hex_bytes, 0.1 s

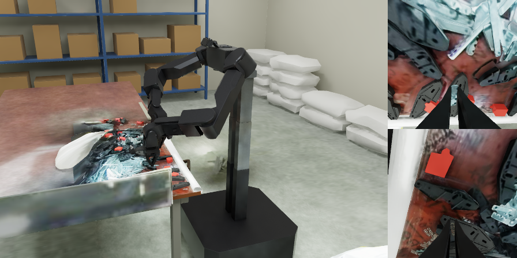R -189 726 1709, -4 100 -4, -76 -6 -65, 5. L -204 728 1498, 0 100 7, -33 -6 94, 8. Base. Camera 796, 0 34 94, 100 0 0

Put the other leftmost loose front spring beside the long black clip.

84083180480F80A829FE17A17AA7FF7EB800825F868008007FD
